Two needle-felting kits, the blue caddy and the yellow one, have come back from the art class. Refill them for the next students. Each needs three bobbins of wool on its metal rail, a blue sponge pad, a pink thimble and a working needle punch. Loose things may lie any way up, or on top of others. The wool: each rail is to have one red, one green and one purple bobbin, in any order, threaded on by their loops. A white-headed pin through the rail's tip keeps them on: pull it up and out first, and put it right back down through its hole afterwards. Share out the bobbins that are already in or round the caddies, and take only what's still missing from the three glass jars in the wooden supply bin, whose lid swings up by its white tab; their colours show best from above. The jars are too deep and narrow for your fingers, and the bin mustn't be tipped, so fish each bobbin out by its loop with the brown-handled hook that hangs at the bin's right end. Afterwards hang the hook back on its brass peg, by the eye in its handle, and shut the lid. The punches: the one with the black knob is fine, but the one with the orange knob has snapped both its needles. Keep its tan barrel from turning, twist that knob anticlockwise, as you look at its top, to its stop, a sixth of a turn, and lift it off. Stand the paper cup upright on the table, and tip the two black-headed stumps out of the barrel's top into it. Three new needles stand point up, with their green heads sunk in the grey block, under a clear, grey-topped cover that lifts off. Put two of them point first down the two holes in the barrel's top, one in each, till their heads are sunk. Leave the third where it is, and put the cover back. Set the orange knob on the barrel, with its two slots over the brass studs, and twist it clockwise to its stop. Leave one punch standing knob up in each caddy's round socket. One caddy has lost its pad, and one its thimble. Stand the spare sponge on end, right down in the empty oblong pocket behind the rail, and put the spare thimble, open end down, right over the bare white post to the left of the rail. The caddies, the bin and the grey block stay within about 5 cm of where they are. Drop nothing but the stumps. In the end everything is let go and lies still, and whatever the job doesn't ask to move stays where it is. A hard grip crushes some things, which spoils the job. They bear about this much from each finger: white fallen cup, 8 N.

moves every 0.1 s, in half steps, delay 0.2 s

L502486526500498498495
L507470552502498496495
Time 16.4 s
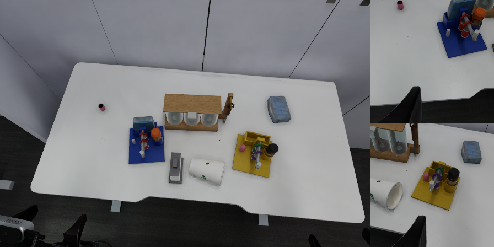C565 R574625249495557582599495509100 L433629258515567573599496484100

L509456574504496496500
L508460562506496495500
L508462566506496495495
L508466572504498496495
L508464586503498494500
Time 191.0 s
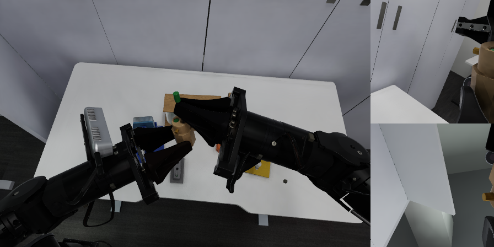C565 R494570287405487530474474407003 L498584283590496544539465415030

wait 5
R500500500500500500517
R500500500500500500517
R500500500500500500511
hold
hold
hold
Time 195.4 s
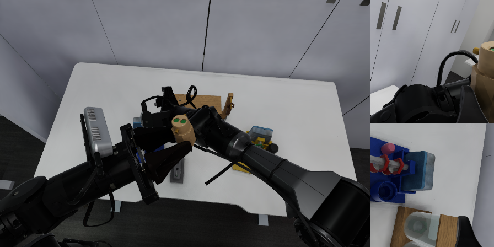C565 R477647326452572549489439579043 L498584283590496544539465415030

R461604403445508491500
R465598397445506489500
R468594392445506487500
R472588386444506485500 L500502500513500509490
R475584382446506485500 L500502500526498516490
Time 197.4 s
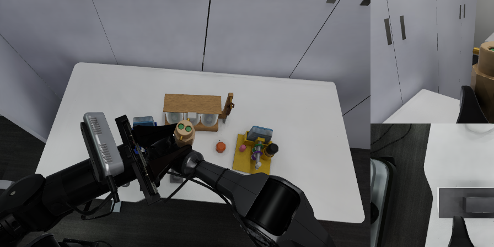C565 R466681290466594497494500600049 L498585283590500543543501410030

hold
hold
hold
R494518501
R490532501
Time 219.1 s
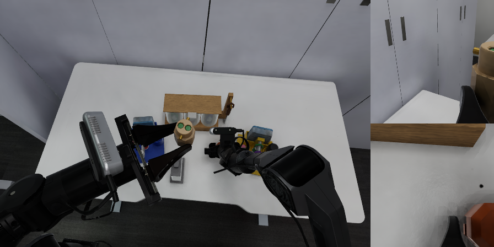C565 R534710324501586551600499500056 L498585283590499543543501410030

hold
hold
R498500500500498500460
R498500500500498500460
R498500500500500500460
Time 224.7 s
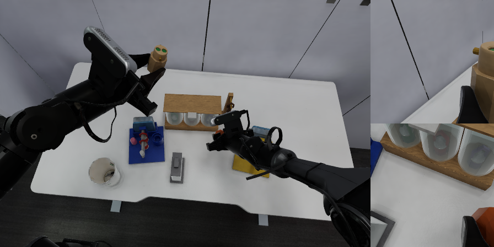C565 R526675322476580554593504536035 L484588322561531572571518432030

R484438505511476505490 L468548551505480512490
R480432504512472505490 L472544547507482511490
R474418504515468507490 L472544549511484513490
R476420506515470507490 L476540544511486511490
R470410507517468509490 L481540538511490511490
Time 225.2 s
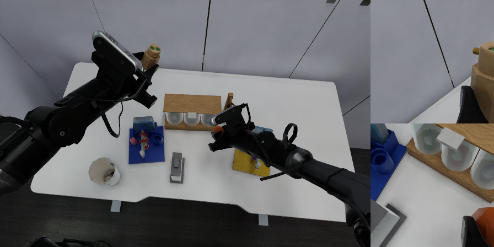C565 R524665321465578552585504552035 L479598332549533581576528442030

R470402507519462508490 L485536533511494509490
R475412508517468507490 L488528527509496507490
R472408505517464507490 L500534522511502505490
R470404503519460506490 L510542519512508505490
R476418504517468507490 L511536513510508503490
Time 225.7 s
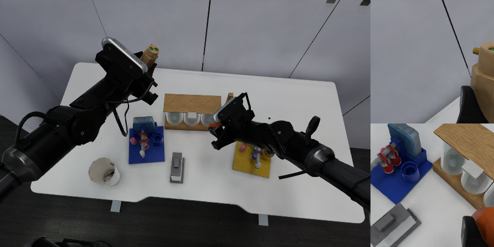C565 R519651320450572547572504569035 L477604338543531585577537448030

R474412502519464508490 L515540513511510505490
R474404502519460508490 L517542514512512505490
R472400501519456508490 L530554503510520503490
R472402499519458508490 L543564490508530501490
R478418498517464507490 L547560482504530500490
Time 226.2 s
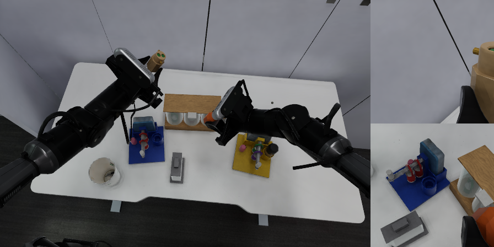C565 R514638320436567538552501585035 L480612341548526584571544445030

R478426498517466507490 L547558470500532496490
R478432498517464507490 L547558462495534494490
R480442498515468507490 L541552462493530493490
R478448498515466507490 L538554454489530493490
R478452500515468507490 L534552451487528493490
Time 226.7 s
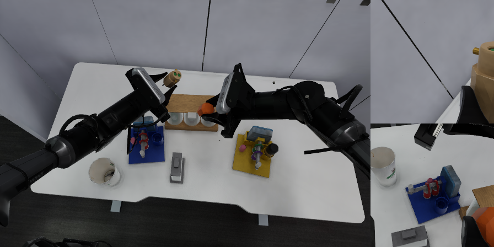C565 R510625319425561526530496595035 L489624336565525572558545432030

R478454502515470507490 L530548453487528493490
R484462501511480505490 L519534466489520495490
R486478503509488505490 L515528468489516495490
R488490505507494505490 L511526471490514497490
R487496507506496503490 L509528471490512497490
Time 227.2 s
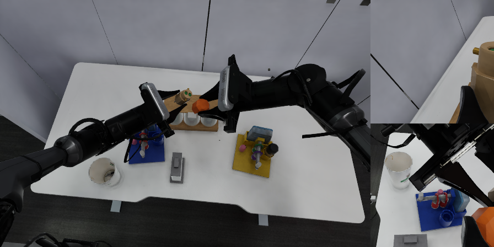C565 R506620318420558515512491599035 L496631328577527558547538420030

R487496507504498504490 L508526473490512497490
R489494507504500504490 L506524477492510497490
R487494507505500506490 L504522480492508497490
R486494505505500506490 L504520480492508497490
R487494507505500506490 L502520480492508497490
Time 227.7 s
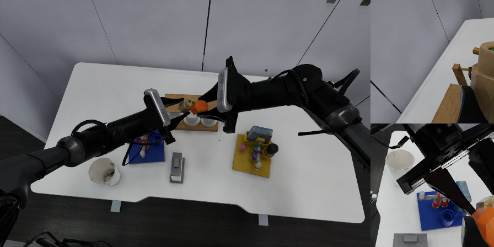C565 R506622318420558514510491599035 L498635324581528551541534415030

R487494507504500504490 L502518482492508497490
R489492507 L501516486494506499490
R488488505 L499512490494502499490
R490486505504500504490 L497510492
R490486505504500504490 L495510494
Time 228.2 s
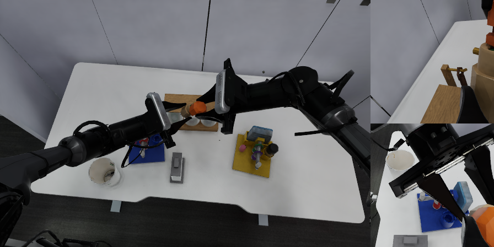C565 R505624318420558514510491599035 L499636322584528547538532413030

R493486507504500504490 L496510496
R493486507504500504490 L496508496
R493486507504500504490 L496510496
R493486507504500504490 L496510496
R493484507504500504490 L496508496
R492484505504500504490 L494508497
R494486505 L494510497
R494488505 L496510496
R494488505 L496508496
R494488505 L496508496
R496488504 L494510497
R496488504 L496510496
R496490504 L496508496
R496492504 L496508496
R496492504 L494510497
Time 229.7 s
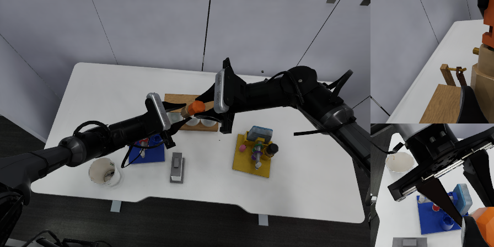C565 R504623319419557514510490599035 L499637321584529546538532413030

R496492502 L494510497
R498492502 L496508496
R498492502 L496508496
R498492502 L496508496
R498492502 L496508496
R498492502 L496508496
R498494502 L496508496
R498494502 L494508497
R498496502 L494508497
L496508496
L496508496
L496508496
L496508496
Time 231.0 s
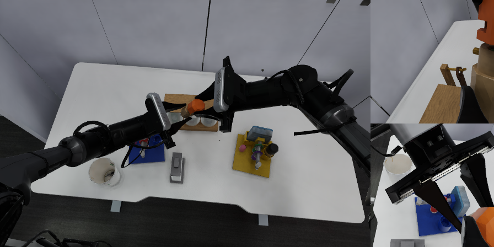C565 R504622319419556515510489599035 L499637321584529546538532413030

R500504504502500500490 L496508496
R501508508506500499490 L496508496
R501508508 L494508497
R500508504 L494508497
R502508500 L496508496
R502508498 L498506496
R502508498 L498504496
R502508498 L498506496
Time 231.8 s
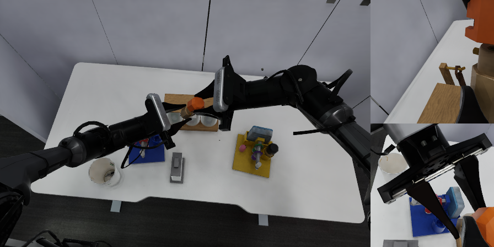C565 R504622320419556517510486598035 L499637321584529546538531413030

R502508498 L498506498
R502508498 L498504498
R502508498 L498504498
R502508498 L498504498
R502506498 L498504496
R502506498 L498504498
R500502500 L498504498
L498504498
L500504498
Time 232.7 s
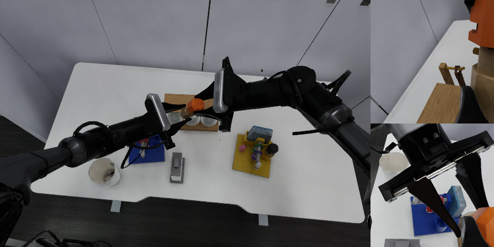C565 R504623320419556516510486599035 L499637321584529546538531413030

L500504496
L500504496
L500504498
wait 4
R500502500498502498490
R498506498496502496490
R498504498
hold
R498506500
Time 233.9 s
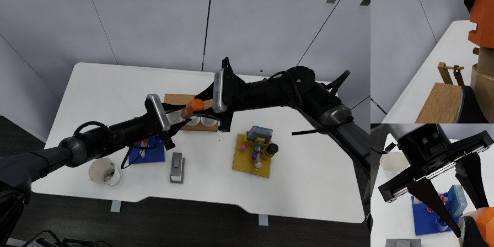C565 R504623320419557516511488599035 L499638321584529546538530412030

R496508500
R494512503
R494514503
R492516501
R492516503
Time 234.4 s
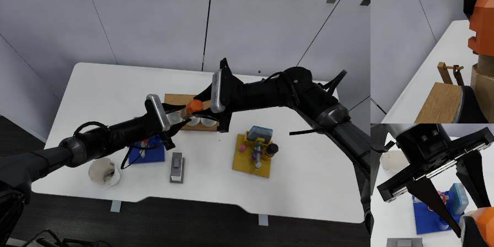C565 R503625320420557515511489599035 L499638321584529546538530412030

R494514503
R494516501
R494518501
R494518501
R498514500
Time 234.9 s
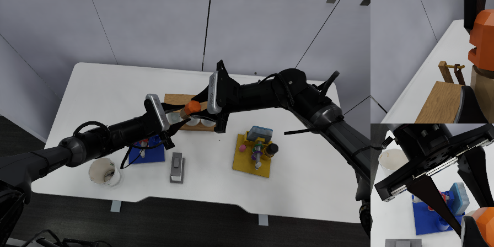C565 R502627321420558515511488599035 L498638321584529546538530412030

R500508498
R500506498
R500506498
R500506498
R500506498
R500506498
R500506498
R500506498
R500504498
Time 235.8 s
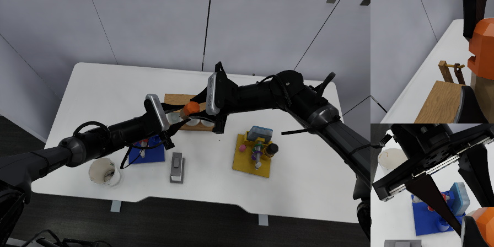C565 R501628321420557516511489599035 L498638321584529546538529412030

hold
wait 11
R500502500492514503490
R500502500486530505490
R500502502481542508490
R500502504477546510490
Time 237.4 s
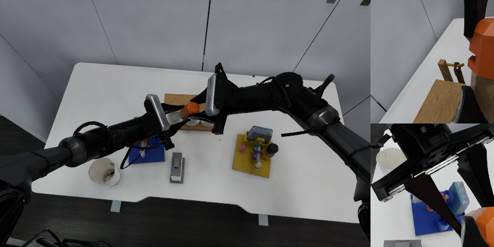C565 R501629321420557518514489598035 L498638321584530546538529412030

R500502504477546510490
R502502504477548512490
R502502502477548512490
R502502502477548512490
R502502502475548512490
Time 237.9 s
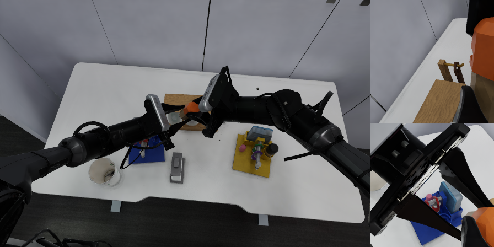C565 R502629321425557535544502590035 L498638321584530546538529412030

R502502502475548510490
R502502502477546510490
R502502502479546510490
R502502500479546512490
R502502500477546512490
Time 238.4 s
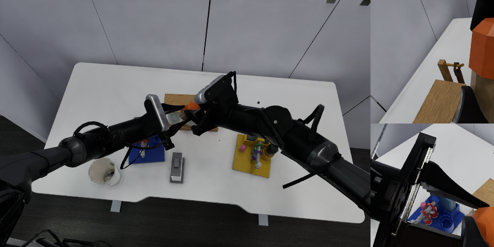C565 R502629321436558550571518568035 L498638321584530546538529412030

R502502500481538510490
R502502500483532508490
R502504498484526505490
R502504498484526505490
R504504500486520505490
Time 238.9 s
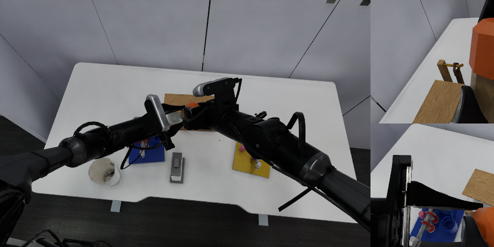C565 R503629321448561559585529544035 L499638321584530546538530412030

R500500500500500500490
R500500500500500500490 L496498502
hold
hold
hold
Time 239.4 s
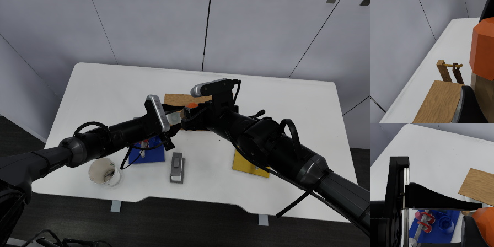C565 R503629321451562561587527541035 L499638321584530546537530412030

hold
hold
L498500500500500500527
L500500500500500500527
L500500500500500500522
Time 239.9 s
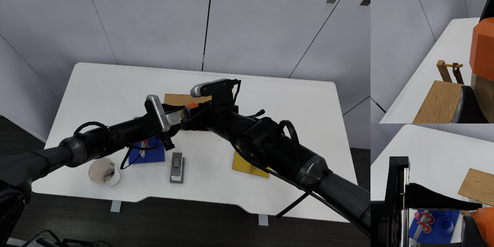C565 R503629321452562561587527541035 L499638321584529546537530412032

R500492504 L496514500498500504505
R499488506 L494520501497500506500
R499488506 L494522499497500508500
R499488506 L494524499497500508500
R499488506 L494524499499500510500
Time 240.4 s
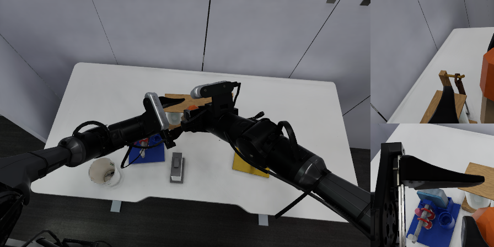C565 R503631320452564560587528539035 L500635321585525546538529412056

R499490506 L494524499499500510500
R499490506 L475518488499500510500
R498490504 L456512476499500510500
R500490504 L443512469497500510500
R500492504 L445516469495500511500
R500494504 L455522470495500511500
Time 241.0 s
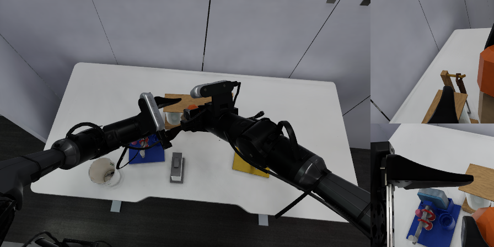C565 R503630320452564560587529539035 L496633320585524546539530413056

R500494504 L472528476495502511500
R500492504 L476528478495502511500
R500492504 L476528480493502511500
R500492504 L476528480493500511500
R500494504 L478530482493500511500
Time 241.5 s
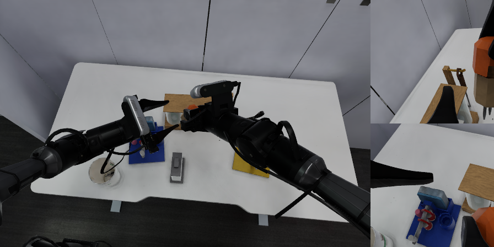C565 R503630320452564560587528539035 L489630316585524547539531413056

R500492504 L478530482495500511500
R500494504 L478530482495502511500
R500494504 L480528482495502511500
R500494504 L485530485493502509500
R500494504 L491532489493500509500
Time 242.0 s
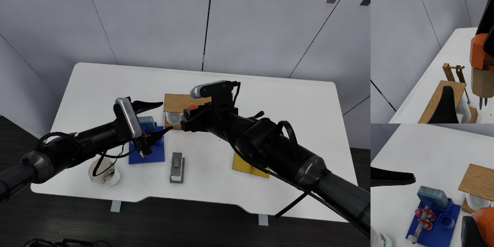C565 R503630320452564560587528540035 L486629315585524547539531413056

R500492504 L493534491493500509500
R500494504 L493534491493500511500
R500494504 L493534493495500511500
R500492504 L493534491495500511500
R500492504 L493534493495500511500
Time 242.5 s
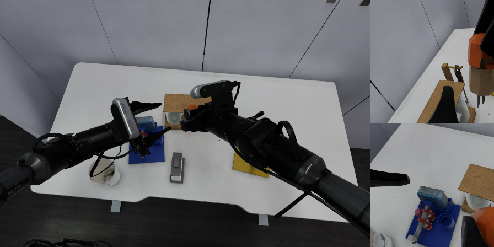C565 R503630320452564560587528540035 L485628314585524546539530413056

R500494504 L493534493495500511500
R500494504 L493534493495500511500
R500494504 L493534493495500511500
R500494504 L493534493495500511500
R500492504 L493530495495500511500
R500494504 L494524499497498508500
R500494502 L496518500497498506500
R500494502 L496514502
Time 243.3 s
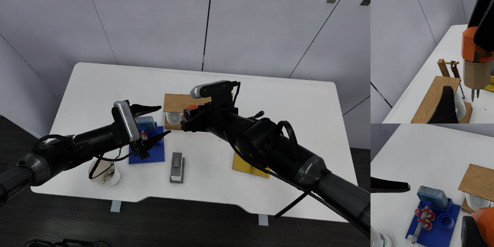C565 R503630320452564560587528540035 L485631313585526545537530412056

R500494502 L496512502
R500494504 L498510502
R500494502 L498510502
R500494502 L498510502
R500494502 L498510502
R500494502 L498510502
R500494502 L498508502
R500494502 L498508502
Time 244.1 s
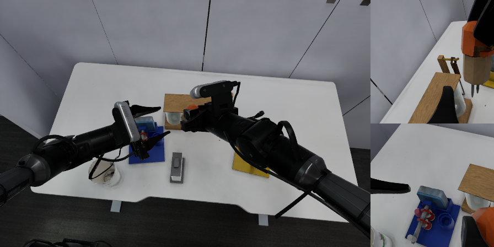C565 R503630320452564560587528540035 L484632313585528546537530412056

R500494502 L498508502
R500494502 L498506500
R500494502 L484506524499486506500
R500494502 L468508547499472512500
R500494502 L452506565499460514500
R498494502 L442496572501454516500
R498494502 L438492566499454514500
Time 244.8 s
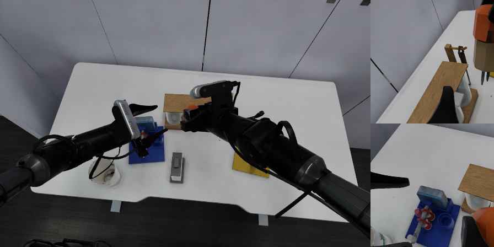C565 R503630320452564560587528540035 L481634316579533552543531415056

R500494502 L437492558497454514500
R500494502 L434494548493456513500
R498494502 L432496542491456513500
R498494502 L431498532489456511500
R498494502 L432498522487458511500
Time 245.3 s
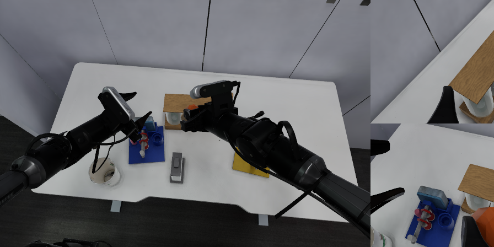C565 R503630320452564560587528540035 L468635328554543572564534431056

R500496502 L435502510483460510500
R500496502 L436504504481460508500
R481520508500494496490 L445504495480464504500
R463544513499486488490 L457504488480470502500
R451562516499482484490 L465502485482474502500
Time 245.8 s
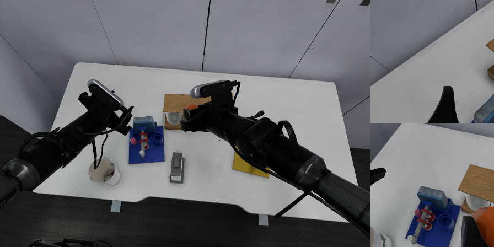C565 R502630320452564560587528540035 L453638330528556578579532449056

R445574515496478480490 L470504481480478500500
R443576513496478480490 L472504476480478500500
R445574511496478480490 L476504474480478498500
R447576509496478480490 L481504470478480498500
R447576509494476478490 L485504465478482496500
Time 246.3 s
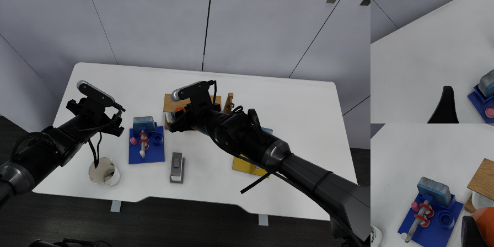C565 R493642325452569554584519551035 L445641326513568572587527459056

R447578509494476478490 L488506461475482494500
R446578507494476478490 L494506456475486494500
R446578505494478480490 L498504454475488494500
R448578505492478481490 L500502452475488494500
R466554499495484484490 L503498468484492495500
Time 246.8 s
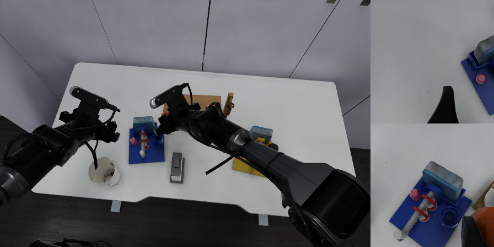C565 R482657329454576545577510563035 L441644318505580560593518468056

R468556499495484484490 L507498463481494494500
R462560501495482484490 L510498457479494492500
R458568504494480482490 L514498451475494492500
R472554499495484484490 L513496465483498493500
R485550493497490488490 L515494463483500493500
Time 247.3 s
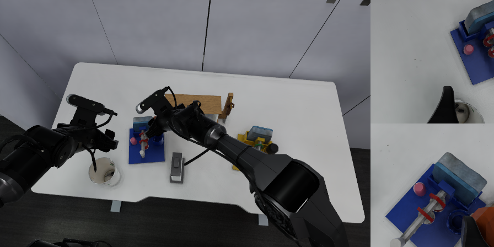C565 R474669331456582538571505571035 L441645309504588547596510472056

R493542493499494492490 L516492460483500491500
R495540494499494494490 L516492458481500492500
R496536496 L517494462483500493500
R494526499 L516492472488500495500
R494520501 L511492485494502497500
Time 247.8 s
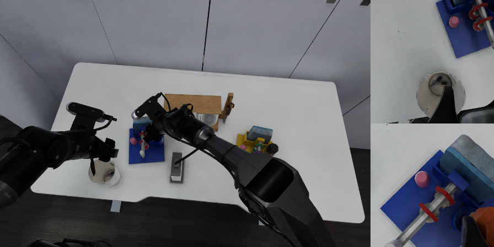C565 R471679331460585533567503574035 L443646301507594534597502474056

R494518501 L507490493
R496516498 L508490499
R496518498 L506492501
R498518498 L506492501
R498518496 L506492501
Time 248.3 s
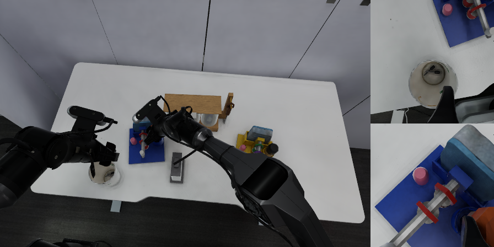C565 R471683331460585533566502575035 L443646298508595530597500475056

R498514496 L506492501
R500510496 L506492501
R500506496 L506492501
R498504496 L504492502
R500504496 L502494500
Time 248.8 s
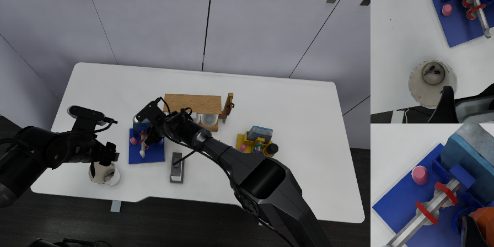C565 R471685331460585533566502575035 L444645298508595530597499475056

R500504496
R500504496
R500504496
R500504496
R500504496
R500504496
R500504496
R500504496
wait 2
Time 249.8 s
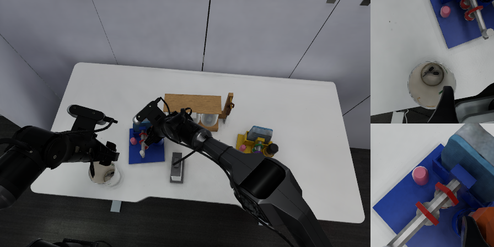C565 R471686331460585533566502575035 L444644298509595530596499474056

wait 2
R498506500
R498512502
R496514502
R496506504
R497498506
R495494507
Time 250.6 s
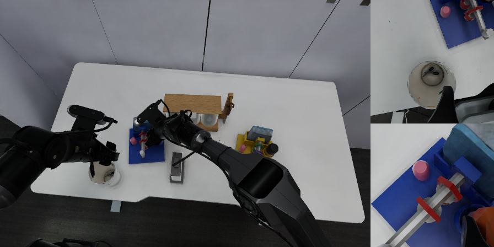C565 R471688330460586532566502575035 L444644298509595530596499474056

R494500505
R496502504
R497504506
R496508504
R496512504
